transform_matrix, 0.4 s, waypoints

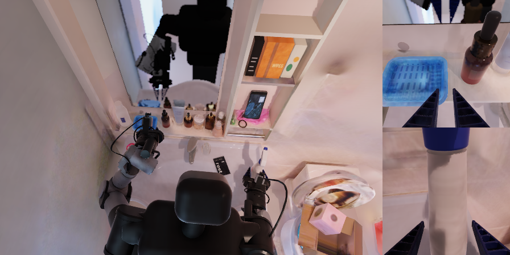R 373 -316 98, 97 -14 -21, -14 -99 0, 68. L 473 217 279, 86 1 -50, 1 -100 0, 21. Camera -112 0 1238, 53 3 -85, 8 -100 1
right matrix: 0.208 -0.141 0.968 0.373 -0.032 -0.990 -0.138 -0.316 0.978 -0.002 -0.210 0.098; gripper: 0.068
left matrix: 0.502 0.008 0.865 0.473 0.005 -1.000 0.007 0.217 0.865 0.001 -0.502 0.279; gripper: 0.021

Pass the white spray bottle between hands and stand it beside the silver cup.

right matrix: 0.206 -0.148 0.967 0.376 -0.034 -0.989 -0.144 -0.317 0.978 -0.004 -0.209 0.098; gripper: 0.020
left matrix: 0.499 0.005 0.866 0.471 -0.001 -1.000 0.006 0.218 0.866 -0.004 -0.499 0.284; gripper: 0.022
